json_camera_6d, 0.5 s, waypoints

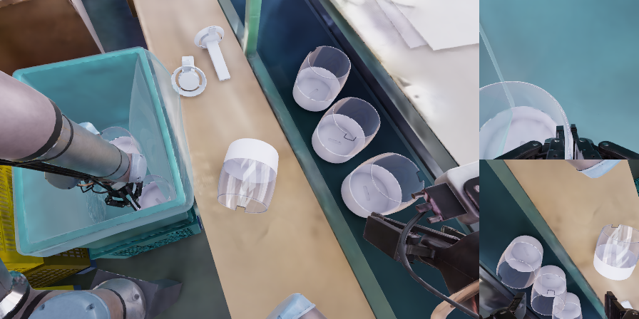R 221 89 332, 6 -6 100, -98 -20 4, 88. L -363 162 870, 25 77 59, -74 54 -40, 9. Camera 740, 6 -41 -91
{"right": {"position": [0.221, 0.089, 0.332], "rotation": [-0.197, 0.978, 0.073, -0.979, -0.200, 0.043], "gripper": 0.088}, "left": {"position": [-0.363, 0.162, 0.870], "rotation": [0.622, 0.335, -0.708, -0.742, 0.542, -0.396], "gripper": 0.009}}

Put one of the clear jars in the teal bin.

{"right": {"position": [0.221, 0.089, 0.332], "rotation": [-0.197, 0.978, 0.073, -0.979, -0.200, 0.043], "gripper": 0.088}, "left": {"position": [-0.363, 0.163, 0.875], "rotation": [0.623, 0.337, -0.706, -0.742, 0.542, -0.395], "gripper": 0.000}}
